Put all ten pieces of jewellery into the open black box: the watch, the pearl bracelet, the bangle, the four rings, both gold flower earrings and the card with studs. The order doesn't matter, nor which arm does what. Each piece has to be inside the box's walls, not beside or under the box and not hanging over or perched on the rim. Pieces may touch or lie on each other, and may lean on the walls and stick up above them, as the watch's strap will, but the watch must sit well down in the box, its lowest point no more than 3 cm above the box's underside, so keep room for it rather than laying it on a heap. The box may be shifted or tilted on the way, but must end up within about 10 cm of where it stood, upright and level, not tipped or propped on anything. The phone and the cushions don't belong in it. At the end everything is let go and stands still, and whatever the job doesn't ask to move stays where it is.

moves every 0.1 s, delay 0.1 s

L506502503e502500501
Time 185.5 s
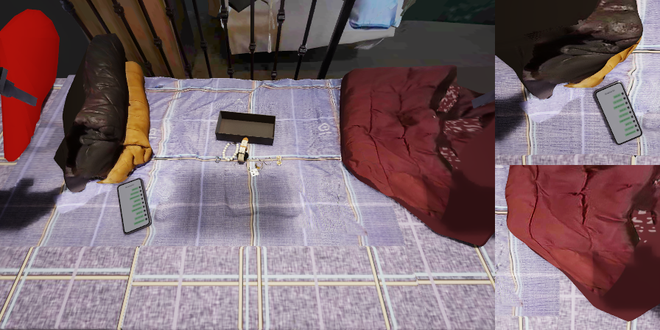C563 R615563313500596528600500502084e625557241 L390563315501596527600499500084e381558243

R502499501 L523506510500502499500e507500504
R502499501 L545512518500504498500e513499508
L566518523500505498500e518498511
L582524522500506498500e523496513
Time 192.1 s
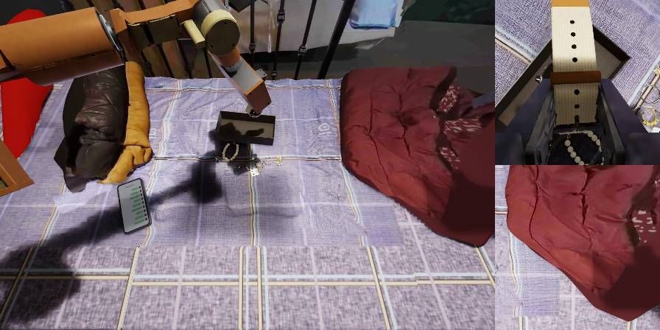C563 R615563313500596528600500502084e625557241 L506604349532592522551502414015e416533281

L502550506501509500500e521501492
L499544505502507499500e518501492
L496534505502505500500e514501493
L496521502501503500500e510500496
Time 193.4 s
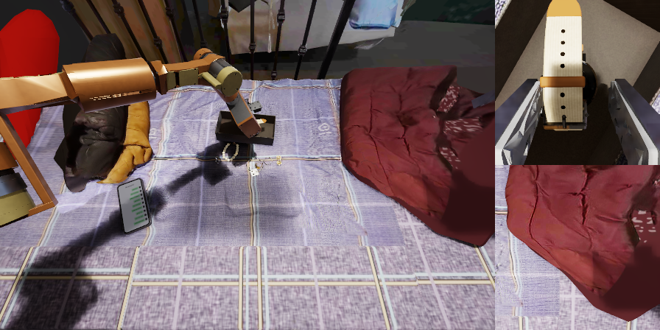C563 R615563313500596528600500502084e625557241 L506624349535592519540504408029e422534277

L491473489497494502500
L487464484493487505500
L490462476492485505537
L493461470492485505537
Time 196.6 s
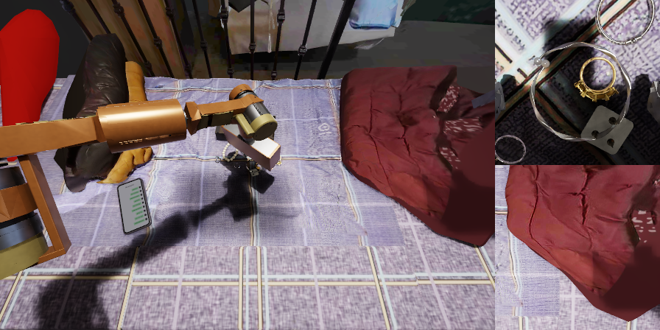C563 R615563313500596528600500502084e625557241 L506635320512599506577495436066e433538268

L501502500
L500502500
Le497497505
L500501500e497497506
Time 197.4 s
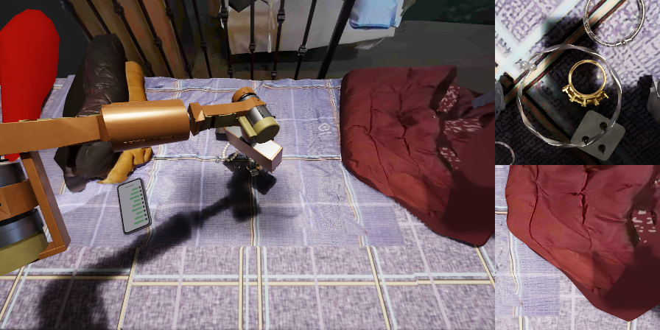C563 R615563313500596528600500502084e625557241 L507636320512599506576495436066e434537269

L500502500
L500502500
hold
L500502500e498496506
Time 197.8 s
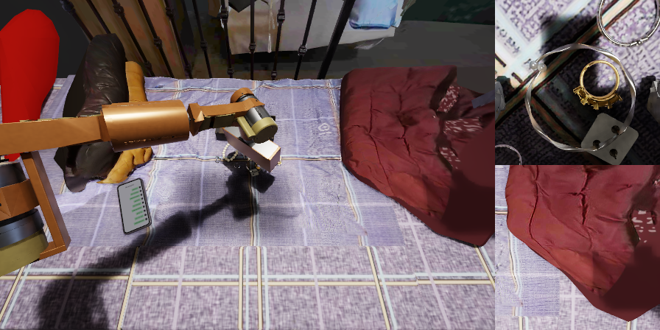C563 R615563313500596528600500502084e625557241 L506637321511599506577495436066e434536269

L500502500e498496506
L500502501
L500502500
hold
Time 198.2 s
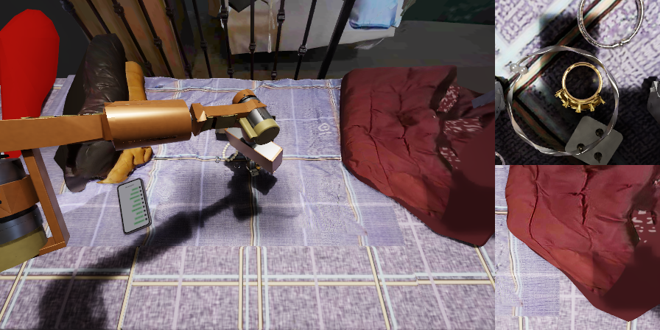C563 R615563313500596528600500502084e625557241 L508637320512599505577494436066e434536269

L499502500
L500502500
L500502500
L500502500
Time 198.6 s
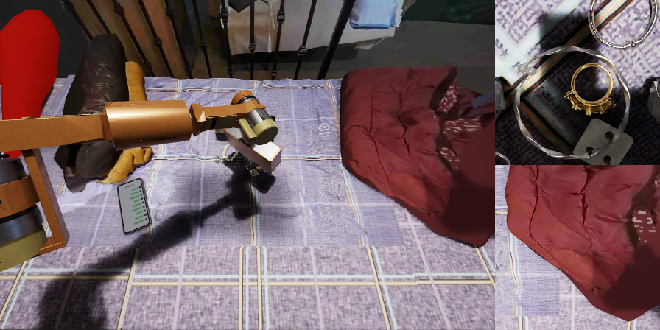C563 R615563313500596528600500502084e625557241 L507638320512599506577494436066e434535270

L500502500e498497505
L500502499e498497505
L499502501
L499502501
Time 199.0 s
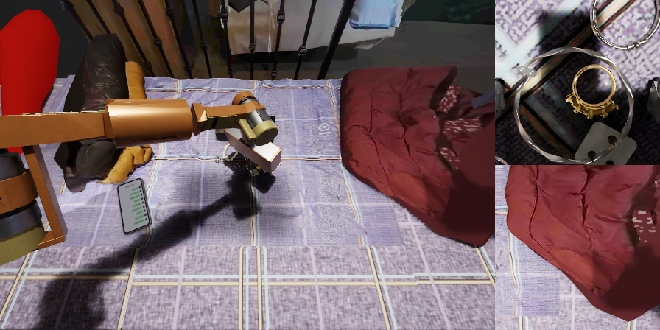C563 R615563313500596528600500502084e625557241 L507638320512599506576494436066e435535270

hold
L500502500
L500502500
L500500500
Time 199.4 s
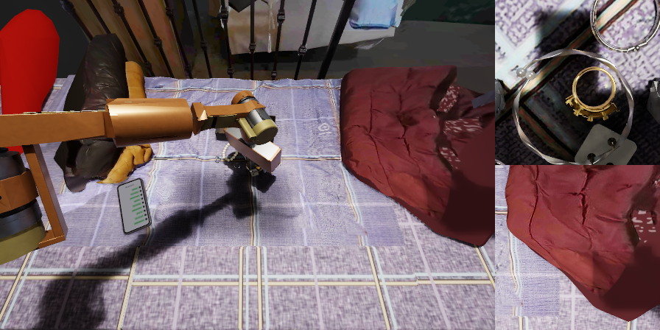C563 R615563313500596528600500502084e625557241 L507639321512599505577494436066e435534271

hold
hold
hold
L500500500500500500495
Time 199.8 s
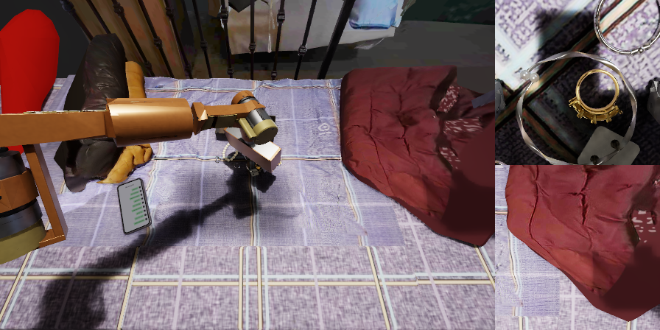C563 R615563313500596528600500502084e625557241 L507639321512599506577494436066e435534271

L500500500500500500495
L500500500500500500495
L500500500500500500495
L500500500500500500495
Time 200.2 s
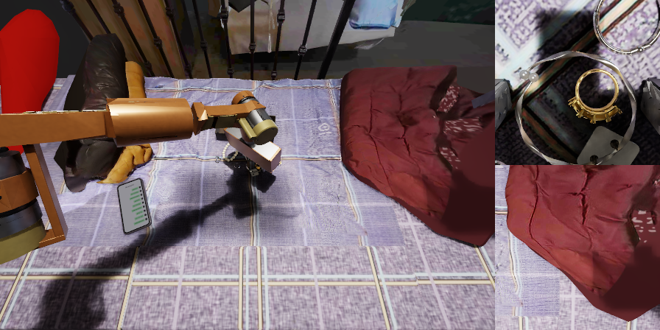C563 R615563313500596528600500502084e625557241 L507639321512599506577494436059e435534271

L500500500500500500495
L500500500500500500495
L500500500500500500495
L500500500500500500495
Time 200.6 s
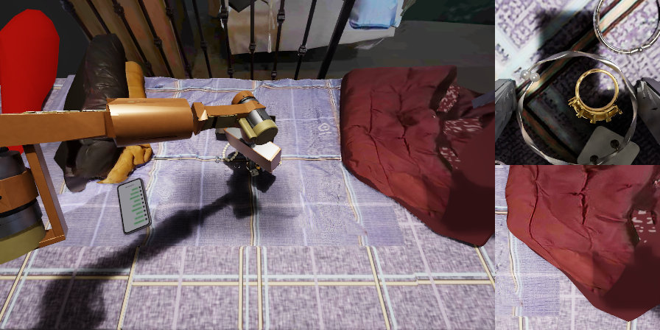C563 R615563313500596528600500502084e625557241 L507639321512599506577494436055e435534271

L500500500500500500495
L499493503500500500509
L498485505
L492478514502494498500
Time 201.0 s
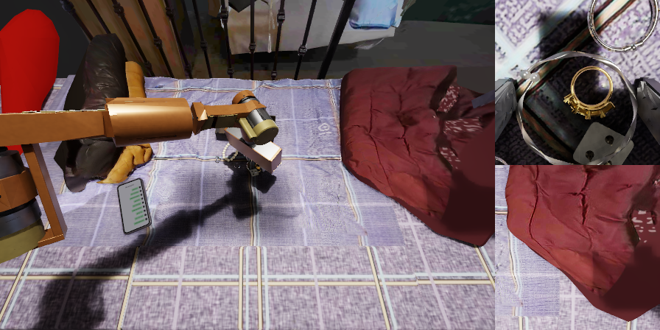C563 R615563313500596528600500502084e625557241 L508636320512599505576494436055e432534272

L488472523504487496500
L482470530504485496500
L482470533504486496500
L481470536504486496500
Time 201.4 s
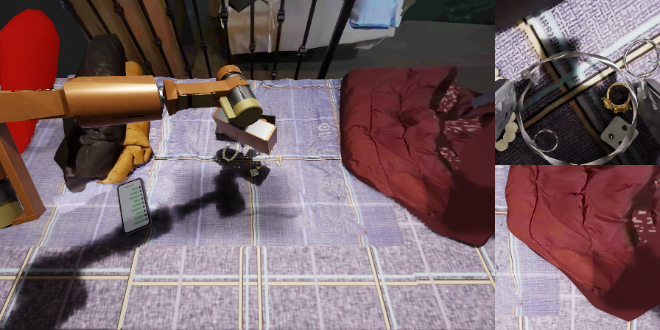C563 R615563313500596528600500502084e625557241 L502624332516598513588492452055e421534278

L481471536504486496500
L482473536504486496500
L481473536504485495500
L482475534504485495500
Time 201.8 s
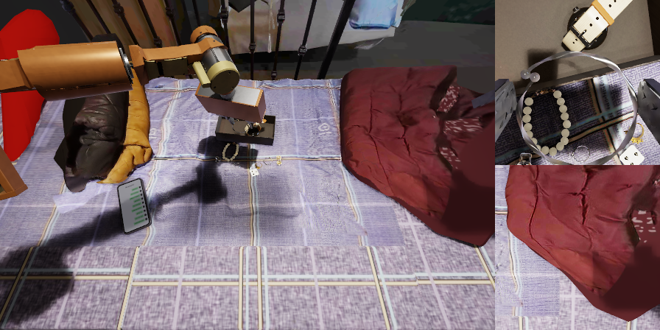C563 R615563313500596528600500502084e625557241 L494612347519596523595488472055e412532282

L484477531504486496500
L491488516502493498500
L497497505
L500500500
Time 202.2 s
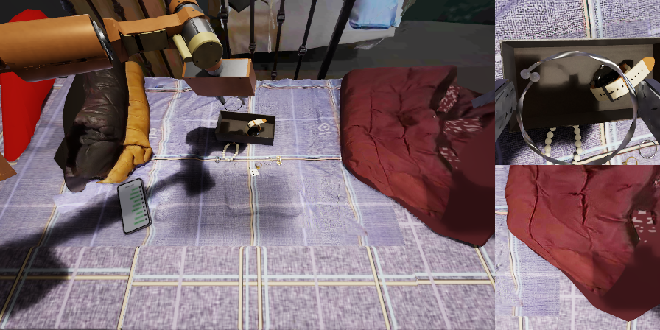C563 R615563313500596528600500502084e625557241 L490605356519594529598486484055e408531284

hold
hold
L501506501e503502498
L503522502e511505494
L503541502500499499500e518508489
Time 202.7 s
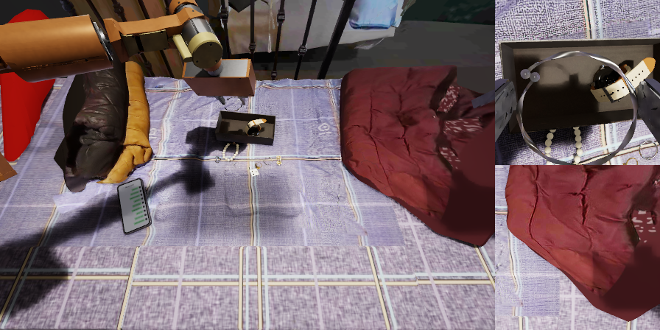C563 R615563313500596528600500502084e625557241 L489609357519594529598486484055e411532283

L503551500e524509485
L499552497e526509484
L498544495e523507486
L498529495500500501500e516504491
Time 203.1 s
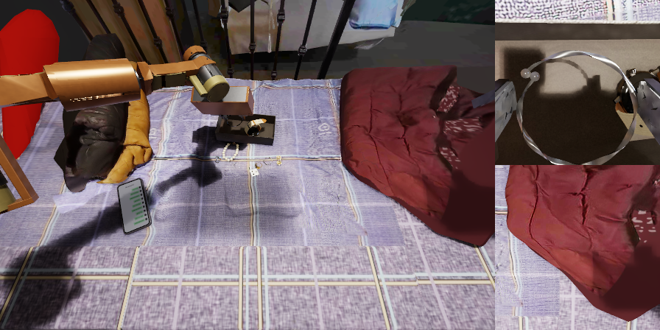C563 R615563313500596528600500502084e625557241 L489630357519594530598485484055e418535278

L500511497e508501496
hold
hold
hold
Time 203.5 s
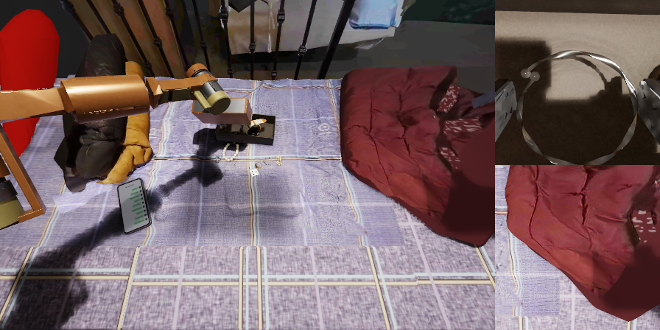C563 R615563313500596528600500502084e625557241 L488634355518594529598486486055e421536276

hold
L500499500500500500514
L500499500500500500508
L498491497
L497484494
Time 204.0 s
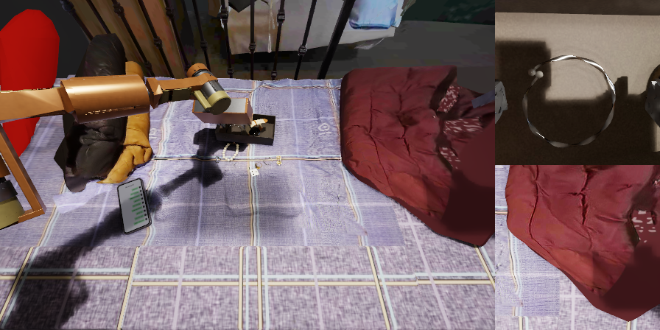C563 R615563313500596528600500502084e625557241 L489632354519594529598486484063e419536277

L495473489497500504500
L492464485495499508500
L496459478495499509500
L498457473495499509500
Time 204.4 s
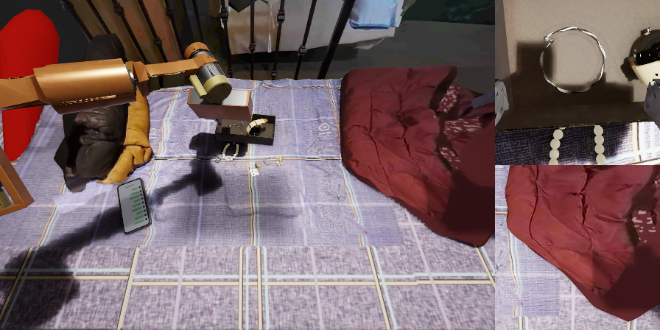C563 R615563313500596528600500502084e625557241 L486619348508597523599495486063e415535279

L501464471494500509500
L503471471494500509500
L504484484497499505500
L501495496
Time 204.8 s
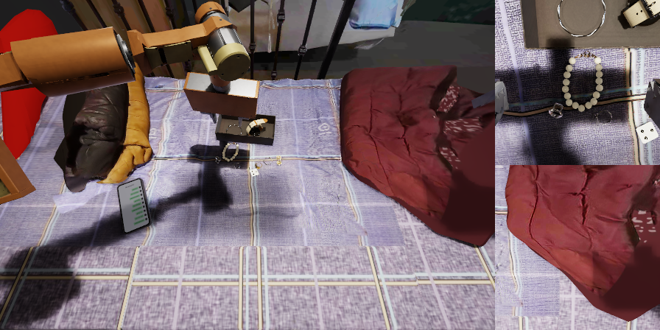C563 R615563313500596528600500502084e625557241 L487606337498599516599504487063e416533281

hold
hold
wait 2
L501509500e502502497
L502532498e508507490
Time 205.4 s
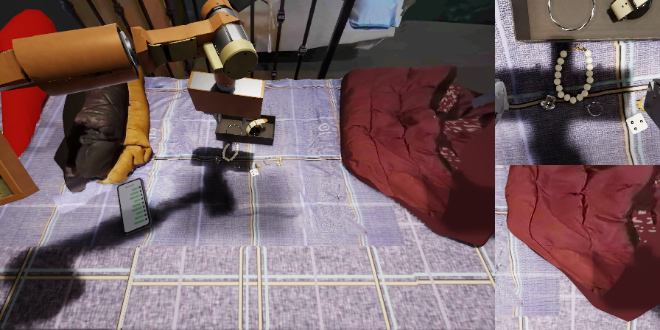C563 R615563313500596528600500502084e625557241 L489607337498599516599504487063e419533279

L501555494e513513482
L499566488e516515477
L497560487e515514478
L496540490e509509484
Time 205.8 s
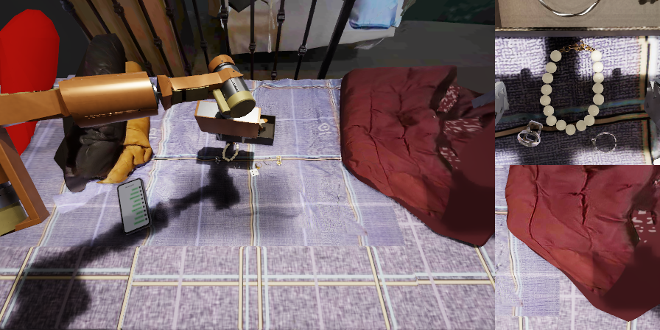C563 R615563313500596528600500502084e625557241 L487632334498599516599504488063e423537274

L498516495e503504493
L499503498
hold
hold
